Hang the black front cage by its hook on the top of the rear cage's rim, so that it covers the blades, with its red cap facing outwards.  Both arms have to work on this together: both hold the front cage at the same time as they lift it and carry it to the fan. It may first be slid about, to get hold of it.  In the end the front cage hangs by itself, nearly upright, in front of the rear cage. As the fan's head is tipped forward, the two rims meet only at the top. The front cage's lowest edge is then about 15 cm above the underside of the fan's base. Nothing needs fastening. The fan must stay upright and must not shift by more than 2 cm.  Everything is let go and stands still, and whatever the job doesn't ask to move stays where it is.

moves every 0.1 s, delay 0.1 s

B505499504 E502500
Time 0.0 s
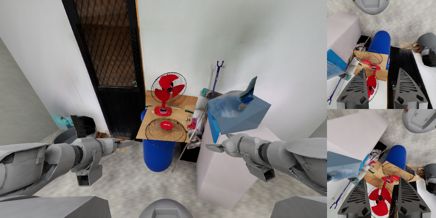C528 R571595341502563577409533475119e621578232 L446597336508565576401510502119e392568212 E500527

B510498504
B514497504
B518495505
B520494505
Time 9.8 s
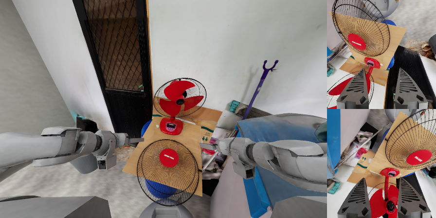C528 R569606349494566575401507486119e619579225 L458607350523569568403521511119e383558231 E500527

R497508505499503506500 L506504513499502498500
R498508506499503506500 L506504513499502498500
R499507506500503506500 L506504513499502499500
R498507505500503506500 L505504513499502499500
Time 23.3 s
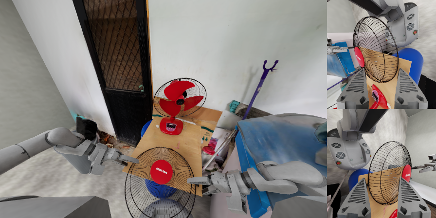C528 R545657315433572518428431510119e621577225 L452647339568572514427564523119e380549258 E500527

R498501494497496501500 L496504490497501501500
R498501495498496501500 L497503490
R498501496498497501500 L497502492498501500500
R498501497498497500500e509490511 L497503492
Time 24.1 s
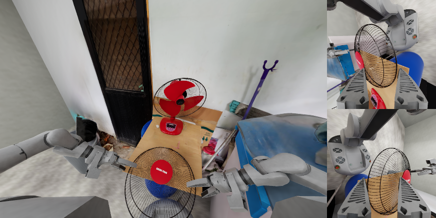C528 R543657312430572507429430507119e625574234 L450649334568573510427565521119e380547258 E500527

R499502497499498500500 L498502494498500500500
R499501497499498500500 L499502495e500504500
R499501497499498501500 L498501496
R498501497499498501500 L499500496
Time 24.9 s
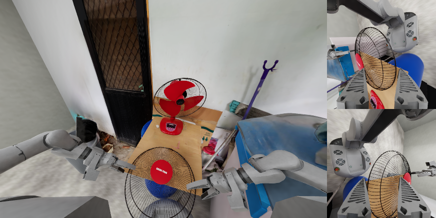C528 R542658310430571502429430506119e626573238 L449649332568573507428566520119e380547258 E500527

R498501498 L498501496
R499501498499498500500 L499501495
R499501497 L499501496499501500500
R499500499499498501500 L500501496
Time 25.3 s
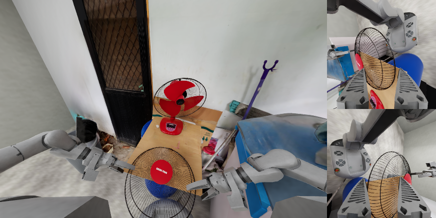C528 R542659309430571500429430505119e626573239 L448650331568573507428566520119e380547257 E500527

R498501497 L498500498
L498500498
L499501498
hold
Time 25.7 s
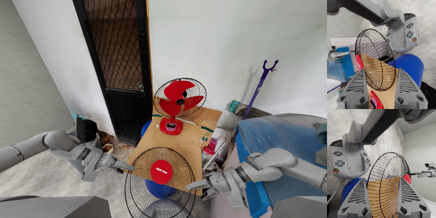C528 R542658309429570498430429505119e626573241 L448650330569573506428566520119e380546257 E500527

hold
hold
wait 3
R497504500 L503504498
R495507500 L505508497
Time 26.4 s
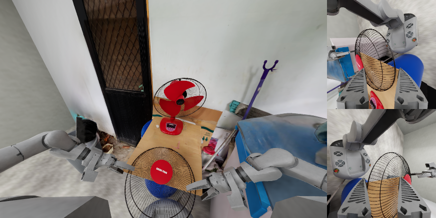C528 R541659308429571498429429505119e626574240 L448650330568573506428566520119e380546257 E500527

R496507503501500500500 L506510496
R497507504 L506509497
R496506504502501500500 L506508497501500500500
R497506504 L505507498
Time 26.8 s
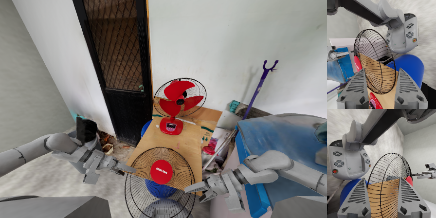C528 R539662308429571498429429504119e625576240 L450653329568573506428566520119e380548257 E500527

R497504502e501498502 L504507497
R497504501e502498504 L504506498e501508496
R499504504 L504506499e501509496
R498504504 L504505499
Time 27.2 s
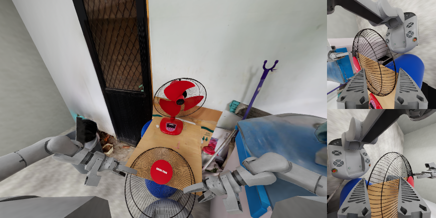C528 R538664308429571499429429504119e625576240 L451655328568573507428566521119e380550256 E500527

R498503504 L503504500
R499504505 L502504500
R500504504 L502504500
R500504504 L502504501
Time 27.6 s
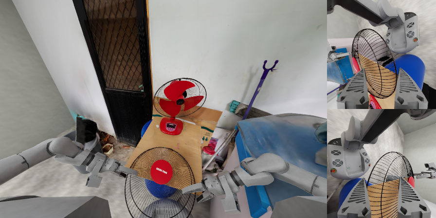C528 R537665309429570499430429504119e624577241 L452657328568573507428566521119e381552256 E500527

R500504503 L501504501
R500503503 L501503502
R501503503 L501503502
R501504503e502498504 L501503502
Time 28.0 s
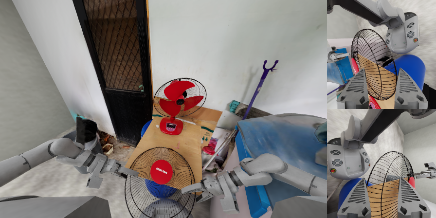C528 R536666309429570499430429503119e623578241 L453658327568573506428566521119e381553256 E500527

R500503503e502497504 L500503502
R501502505 L500503502
R500501504 L501502502
R500502503 L501502502
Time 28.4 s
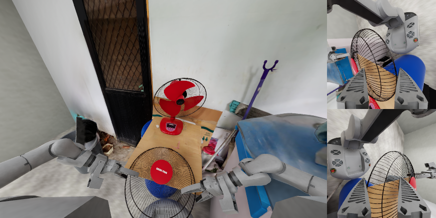C528 R536667309429571499429429504119e624578242 L453659327568573506428566521119e381554256 E500527

R500503502 L501503502
R500503502 L501503502
R500503503 L501502502
R501503503 L500502502
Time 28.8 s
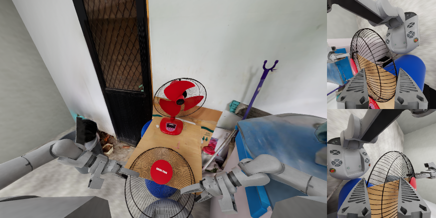C528 R535668309429570499430429504119e623578242 L454660327568573506428566521119e381554256 E500527

R502502503 L500502502
R502502503 L500501502
R501502502
R501501502
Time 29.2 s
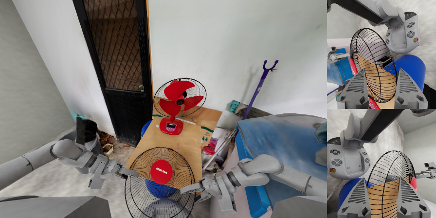C528 R535668310429570499430429504119e623579242 L454660327568573507428566521119e381555256 E500527

R501501501
hold
hold
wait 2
R500500500500500500478 L500500500501500500468
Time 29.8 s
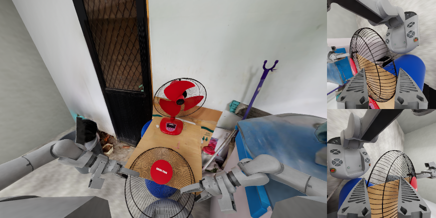C528 R535668310429571499429429504119e623579242 L454660328568573507428566521119e381555256 E500527

R500500500500500500477 L500500500501500500468
R500500500500500500490 L501501497500500500487
R497497500 L504499495
R497497500 L504498496
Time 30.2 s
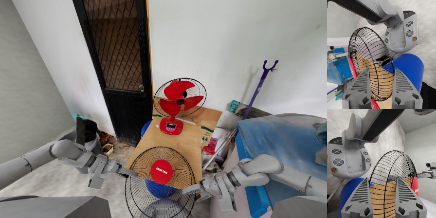C528 R536669310430572499429430504098e623579242 L453661329567573508427565521091e381555256 E500527

R497497500 L504498497
R497497500 L504498497499500499506
R497497500 L504498497
R494495501 L507497496
R491493502 L510495495
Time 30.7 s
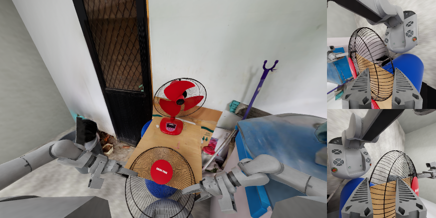C528 R536669310430572499428430504098e623579242 L453661329567574509427565521091e381554255 E500527

R491487502 L510489495
R492481501 L510484494499501497500
R493478500 L511481493499501497500
R492479499 L510481491498501497500
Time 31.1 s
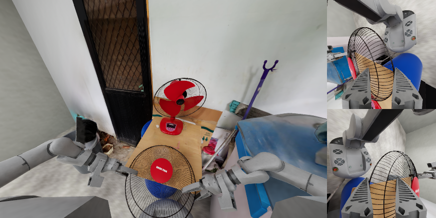C528 R536666311431573499427431503098e624577242 L452657330566574510426563521090e381553254 E500527

R492479499 L510482491498501497500
R493478499 L510481491498501497500
R493480499 L511482491498501497500e498488500
R492486498e499502498 L511489491498502497500e499491501
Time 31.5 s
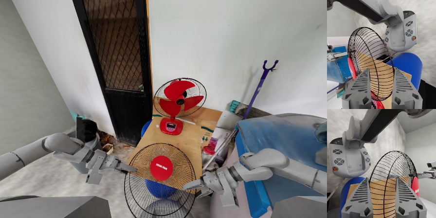C528 R536660311431573499427431503098e626574242 L452652330566574510426563521090e380550253 E500527

R492491499e497505499 L510493493499502497500
R491492498499500503500 L510494494499501497500
R491492499500500503500 L510493495499501497500
R492492500 L511494494499501497500
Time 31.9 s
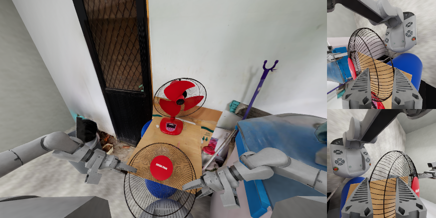C528 R536659311432573499427432503098e626574242 L452651329566575509426563521090e380549254 E500527

R492492500 L511494494499501497500
R492492500 L511494494499501497500
R492493500 L511494494499501497500
R492493500 L510494494499501497500
R492492500 L510495494499501497500
R492492500 L511495494498501497500
R492493500 L511495494498501497500
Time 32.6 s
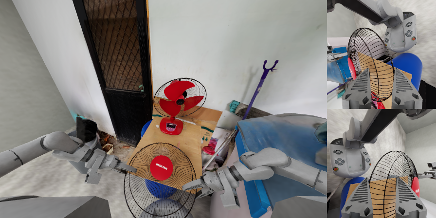C528 R536659310432573499427432503098e626574242 L452651329566575509425563521090e380548254 E500527

R492492500500500503500 L510493494499501496500
R491492500500500503500 L510493494499500496500
R492492500500500503500 L510494494499500496500
R492492500 L511495494499501497500
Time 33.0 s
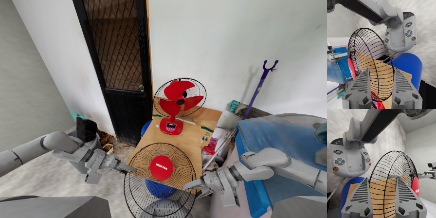C528 R536659310431573499427432503098e626574242 L452651329566575509425563521089e380548254 E500527

R492492500 L511494495499501497500
R492492500 L511494495499501497500
R492492500 L511494495499501497500
R492492500 L511494495499501497500
R492486501501500503500 L512488494500501496500
R493481502502499502500 L513483494501500496500
R493479501503499502500 L514481492502500496500
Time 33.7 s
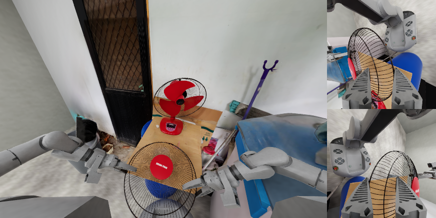C528 R536657311432573500427432502098e626573241 L452649330566574510426563522089e380548252 E500527

R493479501503499502500e499500492 L514483489501501496500
R492480499502500502500e498503491 L514484488501501496500
R491480498502500503500 L515483489501501496500
R492480497503499503500 L515484487501501496500
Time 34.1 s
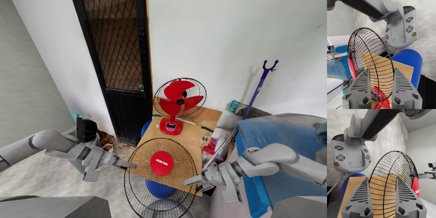C528 R537651313433574503426433498098e627572240 L453642331566573515426562525089e379547247 E500527

R491483496502499503500 L515486487500501496500
R492483496502498502500 L516487487501501495500e499495488
R493480500504498502500 L516484490503501495500e499495485
R494479500505498502500 L518483489503501495500
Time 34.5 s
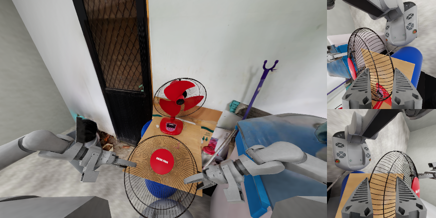C528 R538647315434574507425434494098e627571238 L454638331567572520426561528089e379547242 E500527

R494481499505498502500 L518484489503501495500
R493481498505498503500 L517483490504501495500
R493480498505498503500 L517482490504501495500e501497481
R492483498503499503500e502494493 L517485490503501495500e500493486
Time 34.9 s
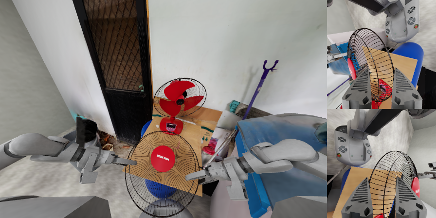C528 R540641317435575512424436487098e627571235 L455633331567569526426560531089e380548235 E500527

R493484498504498502500e503492495 L517487490503501495500
R494482500505498502500 L518485492504501495500
R494481501505498503500 L518483493505501495500
R494481501506498503500 L518483493505501495500
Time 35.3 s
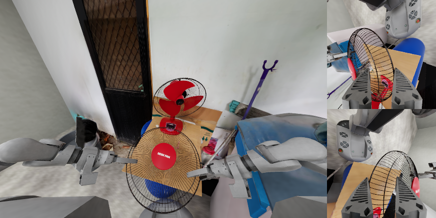C528 R541637319436575517423438482098e627570232 L456629331568566532427559534089e380548229 E500527

R494481501506497502500e501495493 L518483493505501495500
R493482500505497502500e503492494 L518483493505502495500
R493483500505498502500 L518484494506502495500
R494482502506498502500 L519484495506501495500
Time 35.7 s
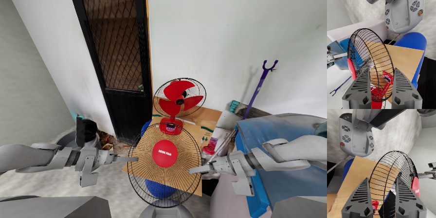C528 R544632322437574523423442475098e627569230 L458625332569562538428557539089e382551223 E500527

R494483502506497503500 L519484495506501495500e504501485
R494483502506497503500e502494494 L519483495506501495500e504501487
R494481502506497502500e504490494 L518484494506502496500
R493485499504497502500 L517485494505502496500
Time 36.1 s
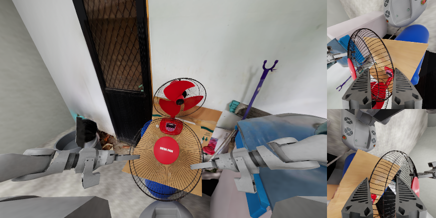C528 R546627326438573529422446468098e626569227 L461621333569556545428554543089e384552217 E500527

R493485500505497502500 L518485496505502496500
R494484502506497502500 L518485497506502495500
R494484503506497502500e501495494 L519486496506501495500
R495483504506497502500e502493494 L519486496506501495500
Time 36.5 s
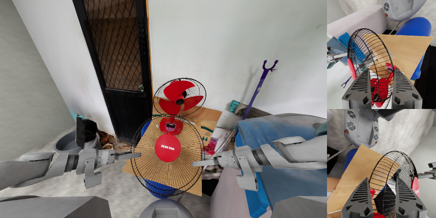C528 R548623329438571534422450462098e626569226 L463617335570551551428552547089e386554213 E500527

R494485502506497502500 L519486497506502496500
R493486501505497502500 L517486496505502496500
R493486502505497502500 L517487497506502496500
R494485504506497502500 L518488498506502496500
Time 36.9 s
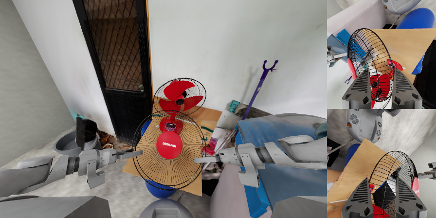C528 R551619332439569539422455457098e626568224 L465614337570545556428549550089e388556210 E500527

R494483506507497502500e500496495 L519486498506502496500
R494483506507497502500e501496495 L518486499507502496500
R494486503506497502500 L518486498507502496500
R493487502505497502500 L518486498506502496500
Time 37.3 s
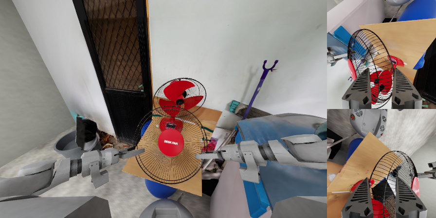C528 R553615336440566545421461452098e626567222 L467612339570539561429545554089e390559207 E500527

R494487504505497502500 L518487499506502496500
R494486505506496502500 L518487500506502496500
R494485505506496502500 L518486500507502496500
R494485505506497502500 L518486500507502496500
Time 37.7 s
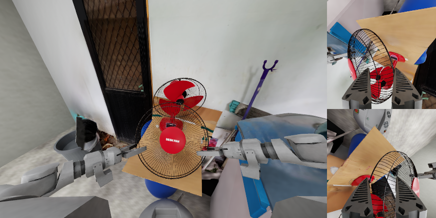C528 R556612340440564549422467448098e625568221 L470610341569532565428541556089e392562206 E500527

R494485506506497502500 L518486501507502496500
R493485505506496502500 L518487501507502496500
R491488501504497502500 L515489498504502497500
R491488501504497503500 L515490498504502497500
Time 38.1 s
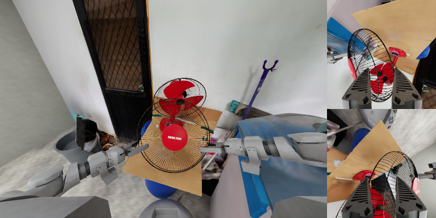C528 R558609344441561553422472444098e625569220 L472608344569525568428538559089e395566206 E500527

R493487504505496502500 L517490500505502497500
R493487505506496502500 L518489502506502497500
R493487505506496502500 L517489502506502497500
R493488505505496502500 L517489502507502497500
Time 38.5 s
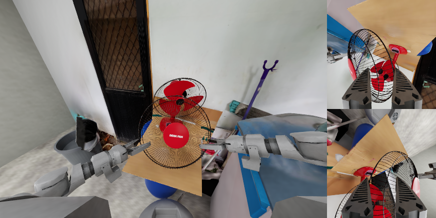C528 R561606348441557557422478441098e624569219 L475606347568520570428534560089e396569207 E500527

R492488505505496502500 L517489502507502497500
R490489503505496502500 L515490500505503497500
R491490503504496502500 L515491501505503497500
R492490504504496502500 L517491502506502497500
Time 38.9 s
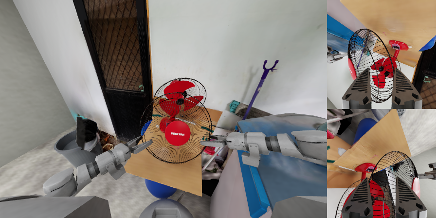C528 R563603352441554560423483439098e624569220 L477605350568513572428531562089e398574208 E500527

R492489505505496502500 L517490503506502497500
R492488505506496502500 L516490503506502498500
R493488506506496502500 L517491503506503498500
R493489506505496502500 L517491503506503498500
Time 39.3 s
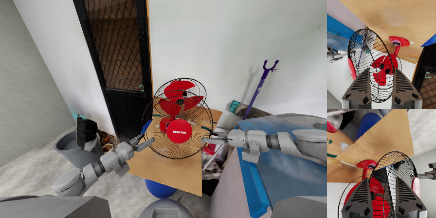C528 R566600356441550563423489437098e624570220 L480603353567506574428528563089e401578211 E500527

R492489505505495501500 L517491503506502498500
R492489506505495501500 L517492503506502498500
R492490506505496502500 L516492504506502498500
R492490506505496502500 L516492504506502498500
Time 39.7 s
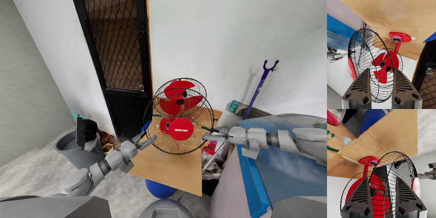C528 R568598361441546566424495436098e624570222 L483602357566500575427524564089e404583214 E500527

R492490506505495501500 L517492504506503498500
R493490506505495501500 L517493504506503498500
R493490506505496501500 L517493504506502499500
R493490506505496501500 L517493504506502499500
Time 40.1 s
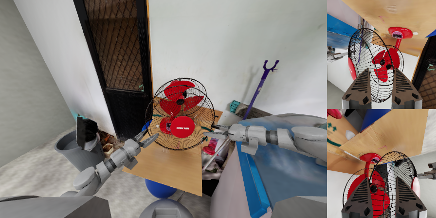C528 R571595366441542568425500434098e624571224 L485601362565493575427521565089e407588218 E500527

R491492504504495501500 L515494502505503499500
R491492504504495501500 L515495503505503499500
R492492506504496501500 L516495504505502499500
R492492507504496500500 L517495505505502499500
